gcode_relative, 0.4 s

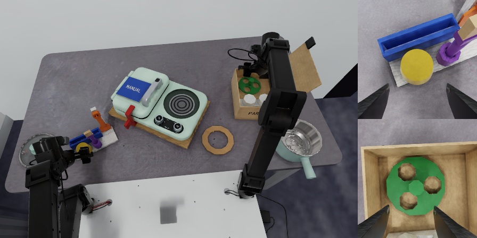R 446 -420 147, 33 -7 -94, -22 -98 -1, 50. L 182 331 93, 57 3 -82, 4 -100 0, 65. Camera -146 -44 865, 50 -3 -87, -9 -100 -1

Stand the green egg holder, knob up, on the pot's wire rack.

T1 G91 G1 X2.4 Y-0.4 Z0.4 A0.0 B-0.3 C-1.2 S49.3
T2 G91 G1 X0.0 Y0.0 Z0.0 A0.0 B0.0 C0.0 S66.0
